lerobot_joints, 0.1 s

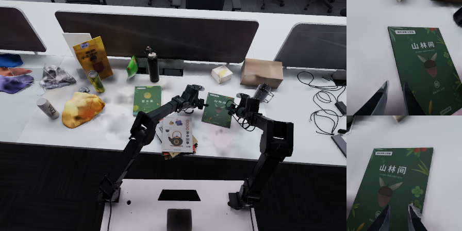R joints -7 109 61 3 -20 9, 484 -298 56, 68 27 -67, 2 -93 -36, 27. L joints -39 147 123 -17 8 -19, 519 -124 57, 51 -57 -64, -47 -81 35, 22. Camera -166 26 978, 54 1 -84, 3 -100 1
{"right_j1.pos": -7.3, "right_j2.pos": 109.1, "right_j3.pos": 61.1, "right_j4.pos": 2.8, "right_j5.pos": -20.2, "right_j6.pos": 9.4, "right_grip.pos": 30, "left_j1.pos": -38.7, "left_j2.pos": 146.8, "left_j3.pos": 123.3, "left_j4.pos": -16.9, "left_j5.pos": 7.7, "left_j6.pos": -19.0, "left_grip.pos": 25}

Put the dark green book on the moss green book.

{"right_j1.pos": -8.5, "right_j2.pos": 109.7, "right_j3.pos": 61.0, "right_j4.pos": 3.4, "right_j5.pos": -20.7, "right_j6.pos": 7.3, "right_grip.pos": 30, "left_j1.pos": -39.3, "left_j2.pos": 148.8, "left_j3.pos": 125.8, "left_j4.pos": -17.2, "left_j5.pos": 7.6, "left_j6.pos": -19.9, "left_grip.pos": 25}
